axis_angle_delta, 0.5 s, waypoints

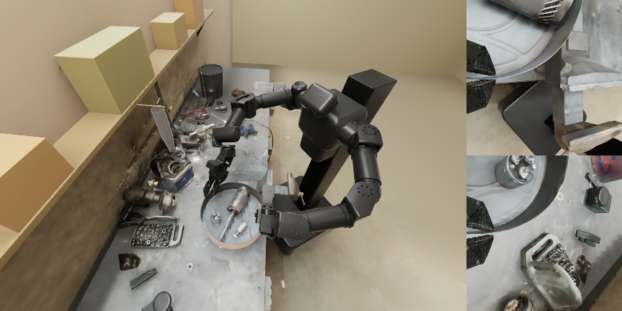R 683 13 179, 62 28 -74, 47 -88 6, 6. L 467 224 178, -35 -40 -85, -80 60 5, 5. Camera 793 544 1060, -30 -61 -74, -90 44 0

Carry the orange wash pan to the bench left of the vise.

right position: 0.8 2.6 -8.6; rotation: -0.35 0.50 0.79 1.0; gripper: 0.0
left position: 0.5 2.0 -8.6; rotation: 0.35 0.65 0.67 1.6; gripper: 0.0
